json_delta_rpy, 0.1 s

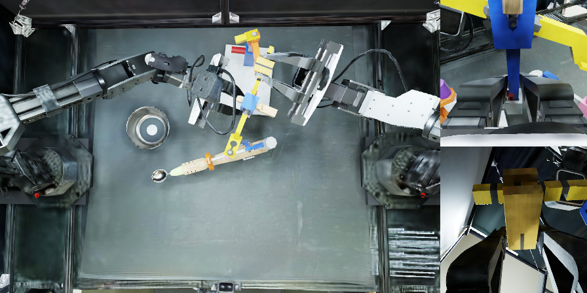R 178 -74 350, 26 93 24, -84 34 -42, 24. L 136 -47 206, -31 -87 -38, -92 38 -10, 11. Camera 1 -7 855, 8 2 -100, 0 -100 -2

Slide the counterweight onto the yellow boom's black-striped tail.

{"right": {"position": {"x": 0.9, "y": -0.4, "z": -3.6}, "grip": 0.00}, "left": {"grip": 0.00}}
